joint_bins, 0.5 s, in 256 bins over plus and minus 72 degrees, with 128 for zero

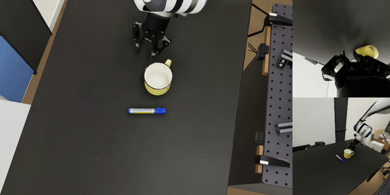R joints -28 38 15 -116 51 147 -129, 593 -57 54, 21 51 -83, -92 38 0, 40. Camera 511 386 989, 5 -30 -95, -99 -17 0

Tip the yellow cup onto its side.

118 110 130 108 137 119 114 115
